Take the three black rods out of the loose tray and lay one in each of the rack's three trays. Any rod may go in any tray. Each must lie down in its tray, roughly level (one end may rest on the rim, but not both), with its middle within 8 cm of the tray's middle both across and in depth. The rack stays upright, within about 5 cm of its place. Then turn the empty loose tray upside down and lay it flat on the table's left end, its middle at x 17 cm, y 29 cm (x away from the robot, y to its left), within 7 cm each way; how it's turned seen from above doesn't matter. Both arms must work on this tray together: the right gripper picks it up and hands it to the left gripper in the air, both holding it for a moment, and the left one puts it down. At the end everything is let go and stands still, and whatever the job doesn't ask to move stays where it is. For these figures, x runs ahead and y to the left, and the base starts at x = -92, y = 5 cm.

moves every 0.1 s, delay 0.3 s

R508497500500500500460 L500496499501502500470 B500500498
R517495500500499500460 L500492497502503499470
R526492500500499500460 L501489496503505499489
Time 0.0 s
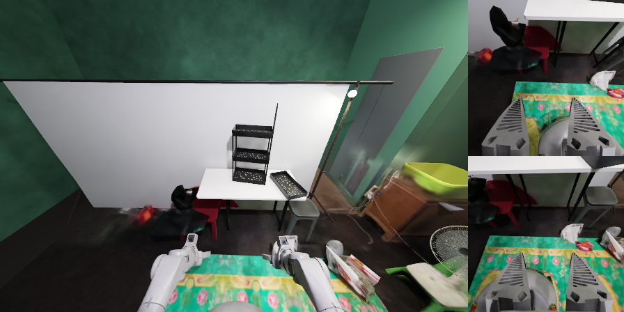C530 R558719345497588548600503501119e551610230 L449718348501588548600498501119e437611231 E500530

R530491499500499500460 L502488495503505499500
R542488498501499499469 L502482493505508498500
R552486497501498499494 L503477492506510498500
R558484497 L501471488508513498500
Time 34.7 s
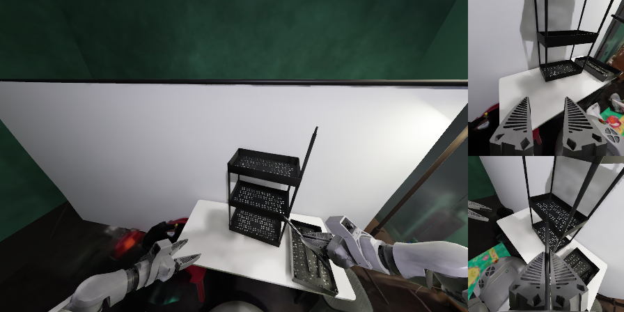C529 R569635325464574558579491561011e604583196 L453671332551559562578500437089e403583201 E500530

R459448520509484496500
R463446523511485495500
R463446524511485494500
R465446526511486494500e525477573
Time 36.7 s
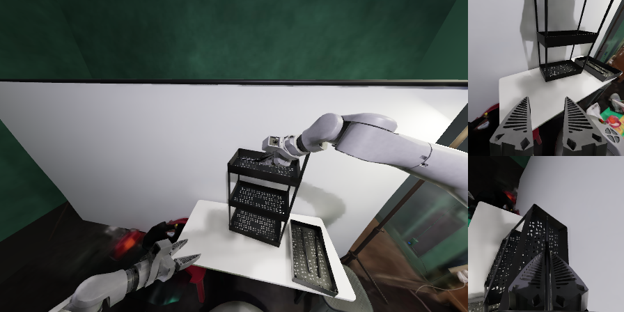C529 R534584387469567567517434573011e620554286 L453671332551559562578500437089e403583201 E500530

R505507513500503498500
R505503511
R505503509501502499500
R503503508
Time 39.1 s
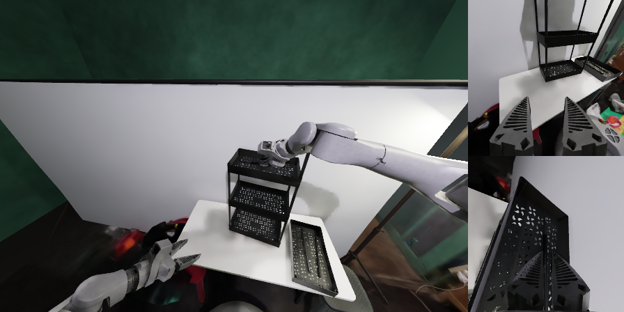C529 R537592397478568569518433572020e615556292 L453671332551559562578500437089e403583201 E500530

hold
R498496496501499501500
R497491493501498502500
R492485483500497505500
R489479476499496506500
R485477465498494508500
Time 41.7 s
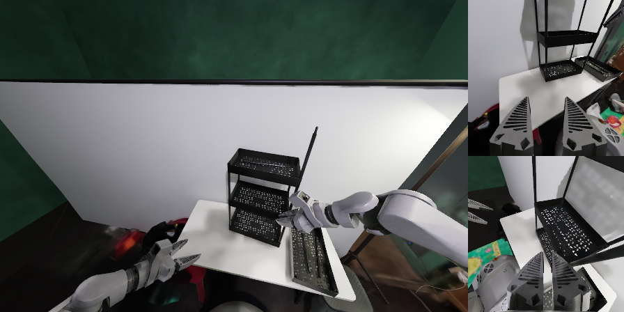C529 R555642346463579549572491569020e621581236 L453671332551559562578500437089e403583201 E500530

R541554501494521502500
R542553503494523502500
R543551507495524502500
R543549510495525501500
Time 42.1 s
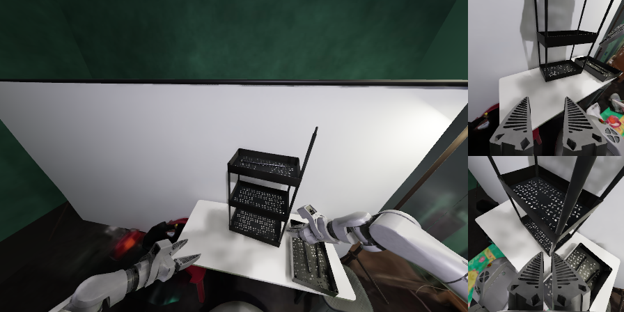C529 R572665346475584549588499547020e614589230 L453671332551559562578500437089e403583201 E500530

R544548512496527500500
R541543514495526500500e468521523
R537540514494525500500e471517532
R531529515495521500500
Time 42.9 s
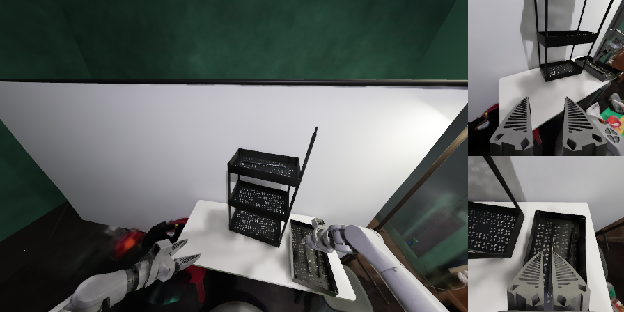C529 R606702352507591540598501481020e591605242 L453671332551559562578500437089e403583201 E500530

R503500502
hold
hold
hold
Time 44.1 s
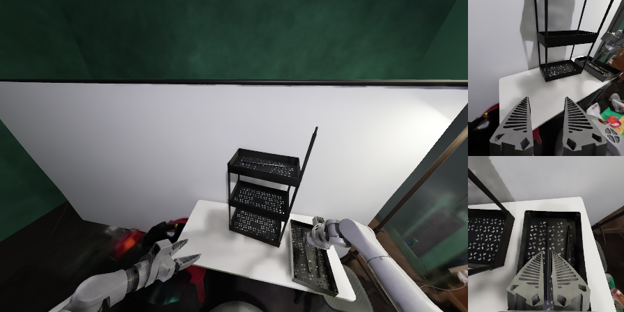C529 R609706354510593537596501473024e587606249 L453671332551559562578500437089e403583201 E500530

R500517500
R500514501
R500509503
R499506502
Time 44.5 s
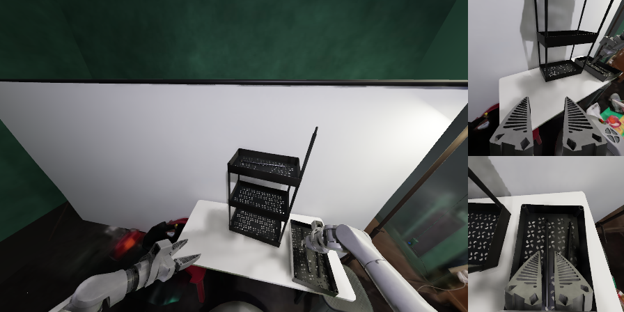C529 R609713353510592537596500473033e587606249 L453671332551559562578500437089e403583201 E500530

R498503502
R498503502
R498501502
R498500502
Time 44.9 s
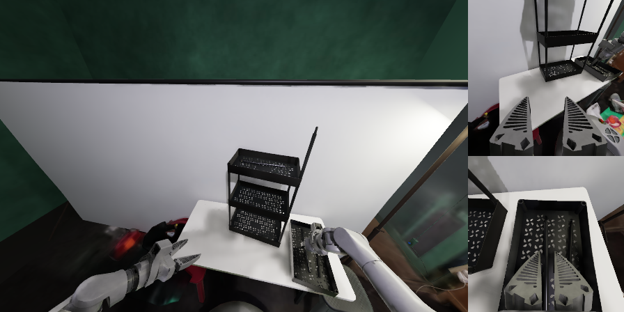C529 R610716353510592537596500473033e586606250 L453671332551559562578500437089e403583201 E500530

R498499502
R498499502
R498500502
R498499502
R498499502
R498500502
R498500502
R498499501
R498499501
R498499501
R498500501
R498500501
R498500501500500501475
R498500501500500501475
R498500501500500501492
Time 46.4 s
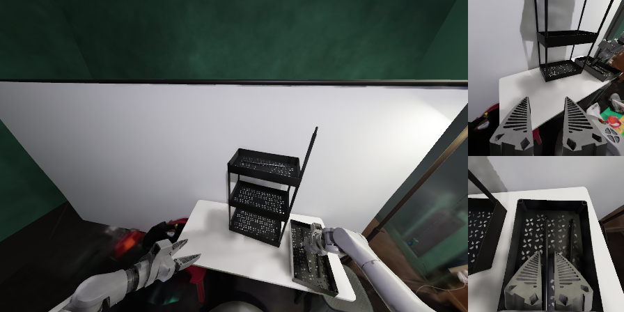C529 R610717354510592537596500473033e586606250 L453671332551559562578500437089e403583201 E500530

R497499501
R497499501
R498499501
R497495500
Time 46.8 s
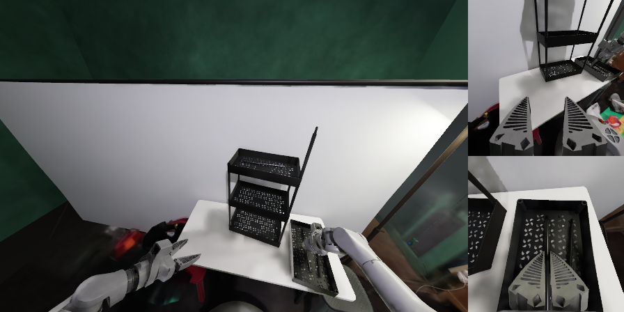C529 R610717354510593537596500472011e586606250 L453671332551559562578500437089e403583201 E500530

R497490500
R498480498504500499500
R498473496506500498500
R497469492509500498500
R497466491511499498500
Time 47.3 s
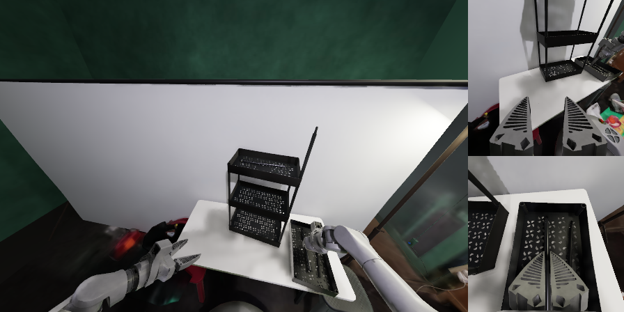C529 R610713354510592538596501472011e587606248 L453671332551559562578500437089e403583201 E500530

R496476490509499498500
R497486492506500498500
R500493495503501499500
R501498497
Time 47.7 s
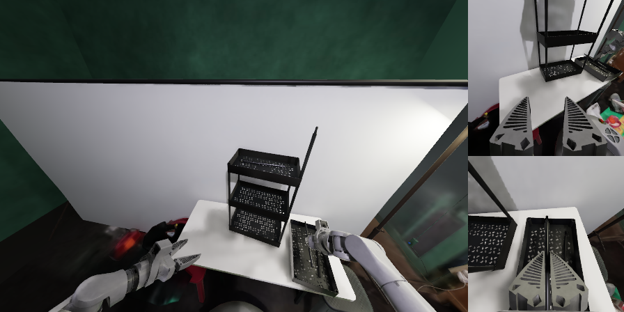C529 R609700354513586550596501473011e588606235 L453671332551559562578500437089e403583201 E500530

hold
hold
hold
R497497495500498499500
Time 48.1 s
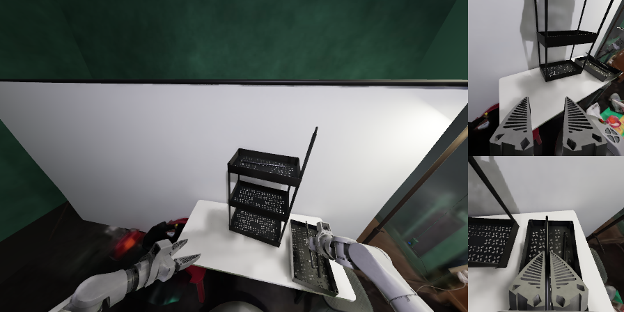C529 R609697352515584553596501473011e588606229 L453671332551559562578500437089e403583201 E500530

R493495491500497498500
R487492478499493495500
R481489467499490492500
R473486453498486490500
R469483446497484488500
R466480446498483488500
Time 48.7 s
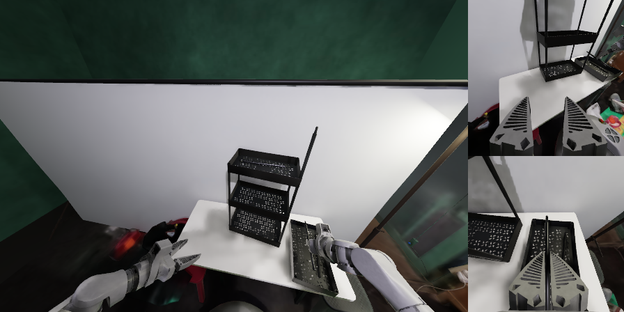C529 R606694348515582554598496479010e589604223 L453671332551559562578500437089e403583201 E500530

R463477450499482488500
R461473462500482489500
R460471474501482490500
R458465489504482491500
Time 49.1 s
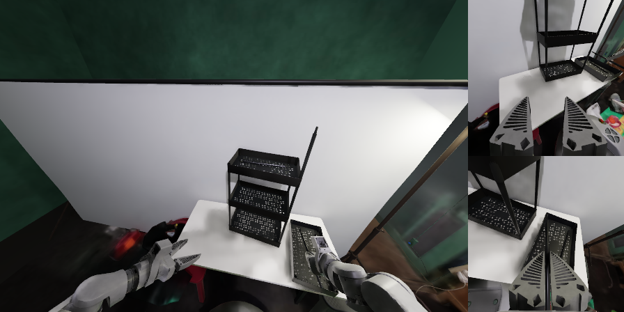C529 R593685330517580557598479501010e594596205 L453671332551559562578500437089e403583201 E500530

R455461498506481492500e516485497
R455458510507482494500e516492507
R453459517507482495500
R457457530509483495500
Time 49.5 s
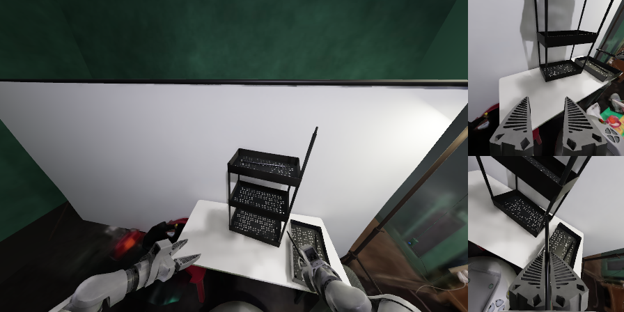C529 R577671322513575564590464524010e601587198 L453671332551559562578500437089e403583201 E500530

R461456536510484495500
R463456542510484496500
R463458545510484496500
R466460550510485496500
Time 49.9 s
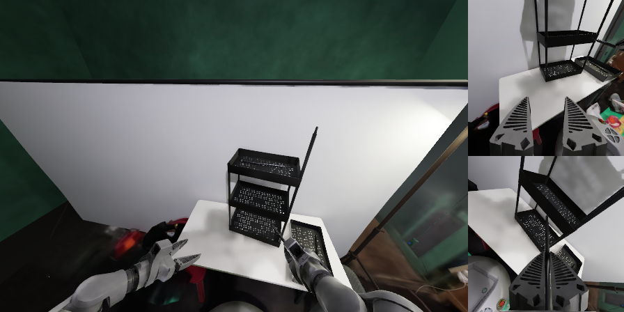C529 R558655329501568573580455541010e607586206 L453671332551559562578500437089e403583201 E500530

R469461554509486495500
R475464559508487494500
R479467564508488493500
R487476562507490492500
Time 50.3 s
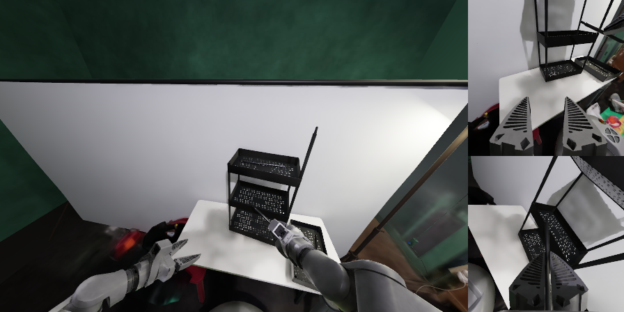C529 R543641345487560579567446552010e612589225 L453671332551559562578500437089e403583201 E500530

R494482560505492492500
R501494556502495491500
R506502554501497490500
R511513550499499490500
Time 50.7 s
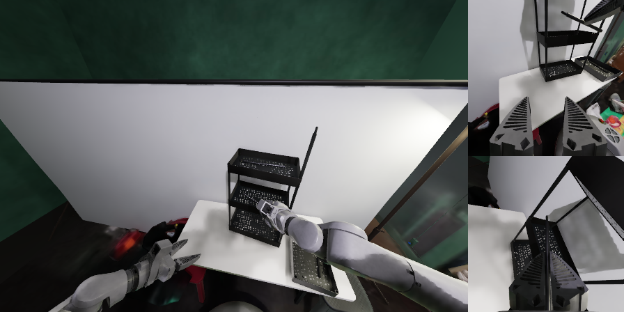C529 R534634364479556580554438557010e613590247 L453671332551559562578500437089e403583201 E500530

R515520547497500490500
R513521538497501491500
R511516532498501493500
R508515521498501495500
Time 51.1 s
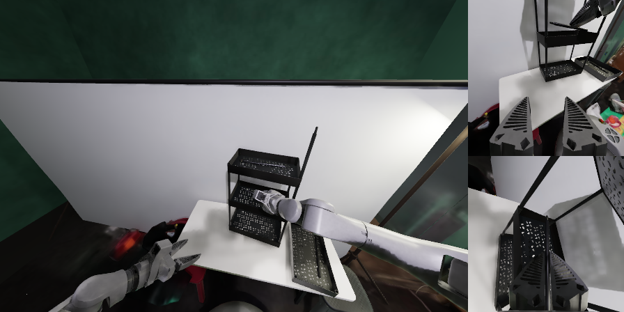C529 R537641385484561577540432562010e610587266 L453671332551559562578500437089e403583201 E500530

R506511516498501496500
R503510511498501498500
R504507509499501498500
R502507506e498496509
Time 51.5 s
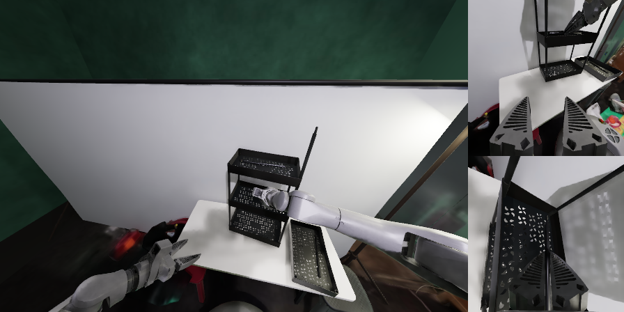C529 R541649395491566575534432564010e605586276 L453671332551559562578500437089e403583201 E500530

R501505505499500499500e498495509
R502499506
R500499502
hold
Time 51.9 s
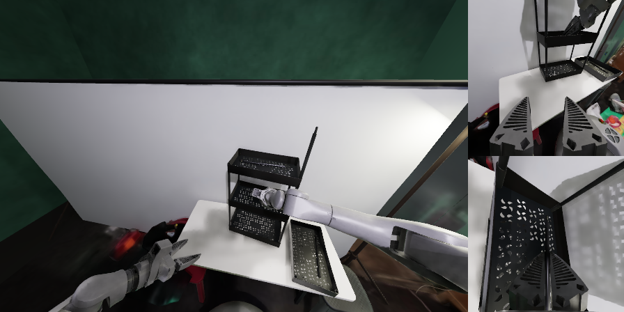C529 R543653398493567574533432565010e603586279 L453671332551559562578500437089e403583201 E500530

hold
R500501499499500500512
R500501499499500500512
R500501499499500499508
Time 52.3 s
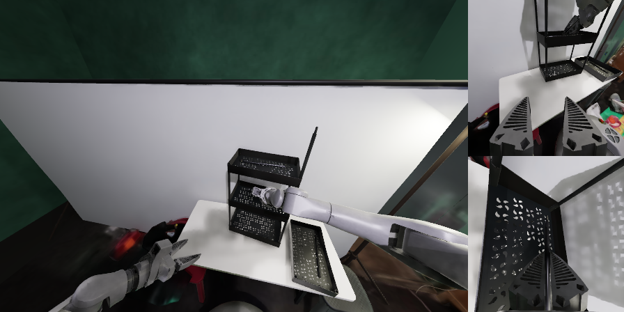C529 R543653399494567574533432565010e603585280 L453671332551559562578500437089e403583201 E500530

hold
hold
hold
hold
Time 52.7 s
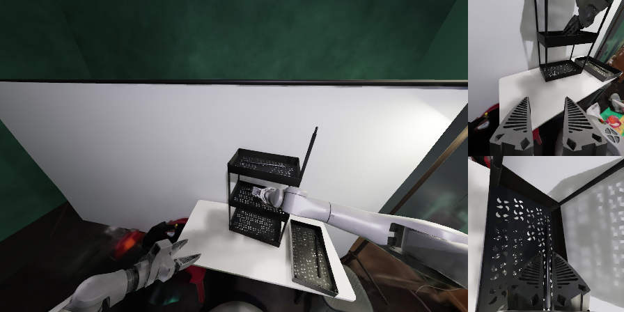C529 R543653399494568573533432565020e603585280 L453671332551559562578500437089e403583201 E500530

hold
hold
hold
R500495497501500502500
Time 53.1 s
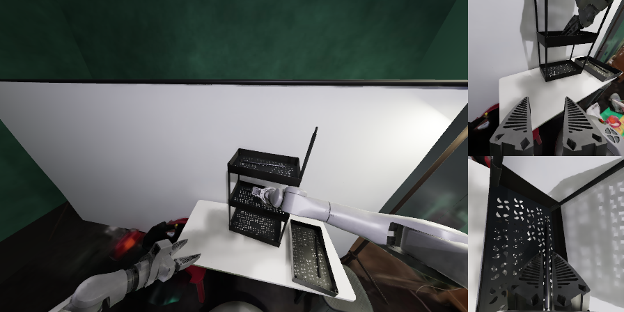C529 R543653399494568573533432566020e603585280 L453671332551559562578500437089e403583201 E500530

R499491493502501504500
R498485484503502507500
R496482474503502510500
R497480460503504512500
R495480448502505514500
R498490438500505513500
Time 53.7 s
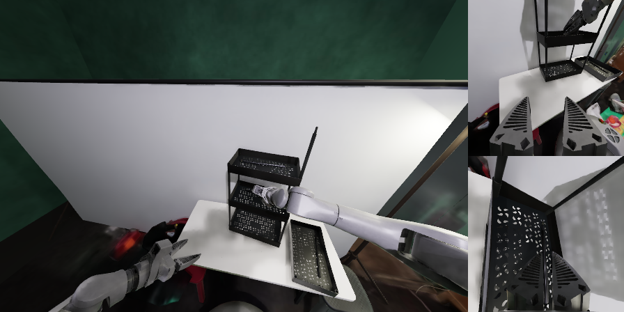C529 R542648397491565575538432563020e605586277 L453671332551559562578500437089e403583201 E500530

R501498435498506512500
R504508438496508511500
R508516442494509510500
R515525448492511509500e500503454
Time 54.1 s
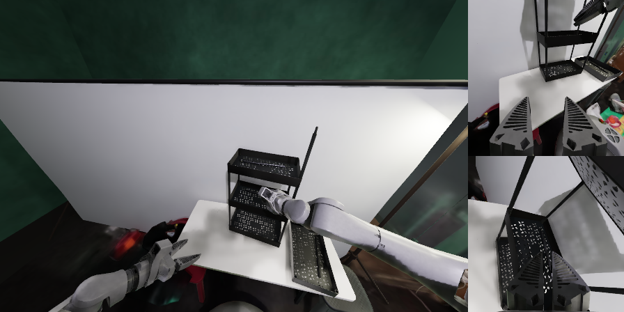C529 R542635382486558580555437555020e611589260 L453671332551559562578500437089e403583201 E500530

R520530453491513509500e498501457
R529535463490516508500
R535543466489518508500
R542547474488519508500e488505470
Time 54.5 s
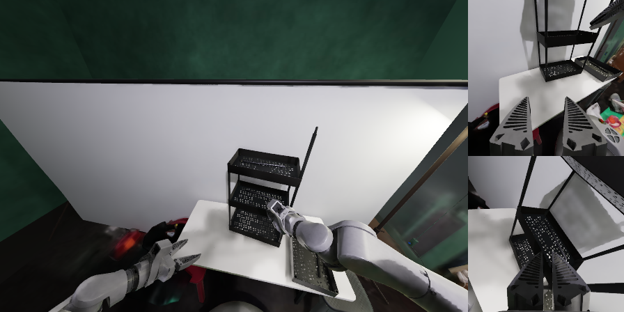C529 R546639361488561579570449550020e612591239 L453671332551559562578500437089e403583201 E500530

R543549479488519508500e489504479
R547546489490519507500
R548546493491519507500
R548544497491519507500
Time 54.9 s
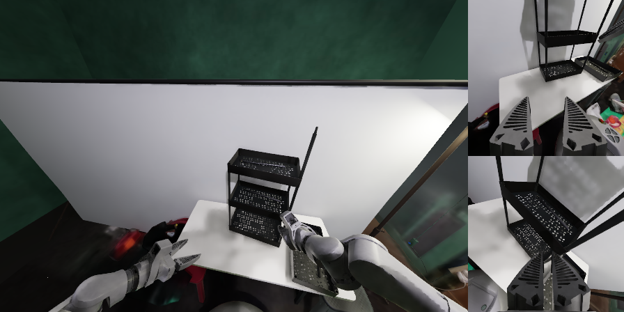C529 R562656348500572570588467535020e607595225 L453671332551559562578500437089e403583201 E500530

R548543499491519508500
R549539504493519508500
R550538506494520508500
R551536507495521509500
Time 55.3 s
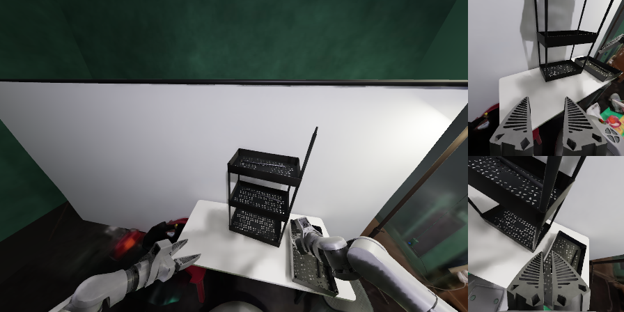C529 R582675345510581558597479513020e601598224 L453671332551559562578500437089e403583201 E500530

R551535508495521510500e494506525
R548531506496520509500e496504526
R546526506497519507500
R535521503497515506500
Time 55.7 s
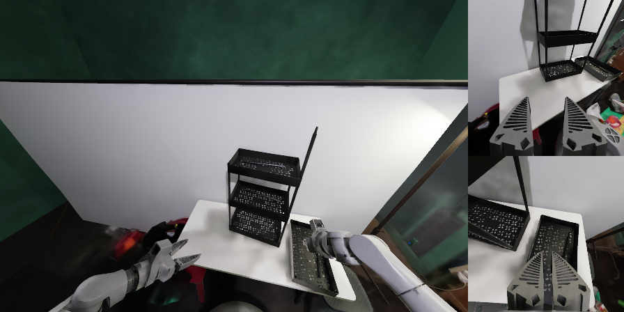C529 R603691346514588546599491487020e597602230 L453671332551559562578500437089e403583201 E500530

R528517503497512505500
R519510503499509503500
R512505503500506502500
R506502502500503501500
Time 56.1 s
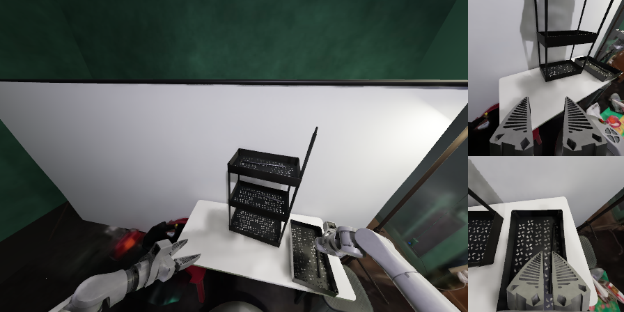C529 R619703346515592537593499464020e595603240 L453671332551559562578500437089e403583201 E500530

R503499503
R501498502
R501498501
R502498501
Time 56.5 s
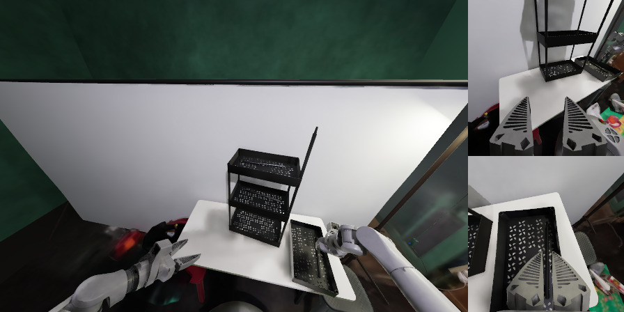C529 R623706347516593534591500458020e594604243 L453671332551559562578500437089e403583201 E500530

R502498501
R502498501
R502498501
R502498501
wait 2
R501506501500500500514
R501513501500500500514
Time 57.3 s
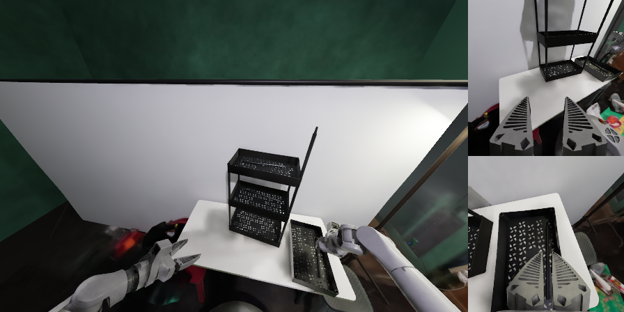C529 R623705347515593535591501458020e594604244 L453671332551559562578500437089e403583201 E500530

R501518501500500500507
R501518502
R500517502
R499515501
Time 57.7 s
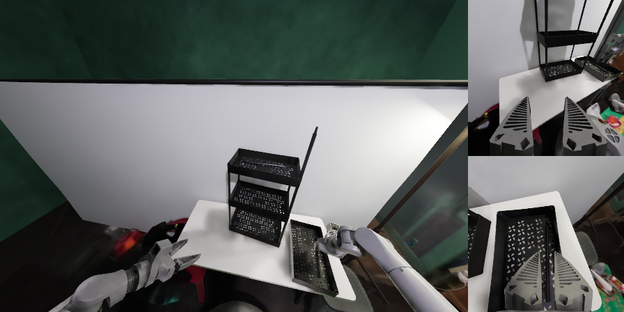C529 R624708347515593535591501458033e594604244 L453671332551559562578500437089e403583201 E500530

R500511501
R500507501
R499505501
R499504501
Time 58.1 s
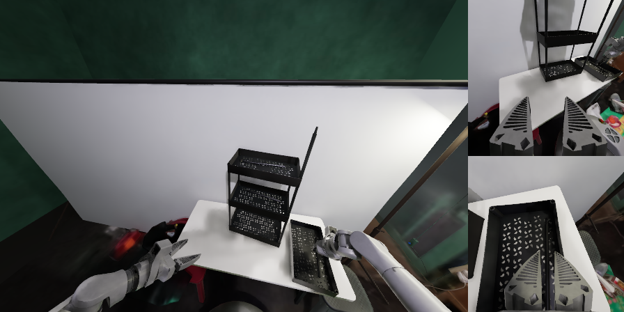C529 R624714347515593535591501457033e593604246 L453671332551559562578500437089e403583201 E500530

R499502501
hold
hold
hold
